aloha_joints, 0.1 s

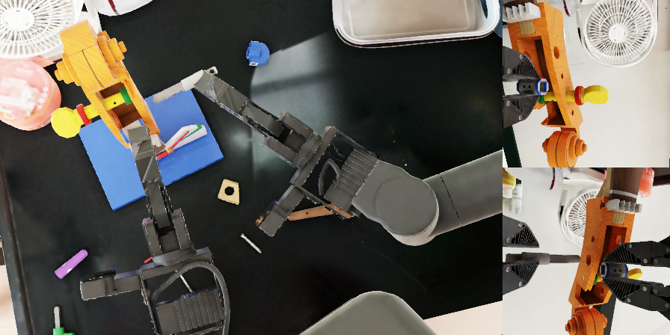R joints -35 -55 92 -125 49 54 -29, 439 -58 199, 85 49 18, -23 4 97, 16. L joints -1 31 -66 -119 91 -57 -9, 412 52 206, 95 -19 24, -25 -3 97, 20. Camera 190 1 928, 16 -8 -98, -46 -89 0
[-0.013, 0.541, -1.154, -2.072, 1.590, -0.991, -0.154, 0.18, -0.603, -0.958, 1.600, -2.186, 0.861, 0.936, -0.510, 0.15]

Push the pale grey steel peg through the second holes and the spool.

[-0.023, 0.537, -1.152, -2.064, 1.593, -0.990, -0.146, 0.00, -0.603, -0.958, 1.600, -2.186, 0.861, 0.936, -0.510, 0.00]
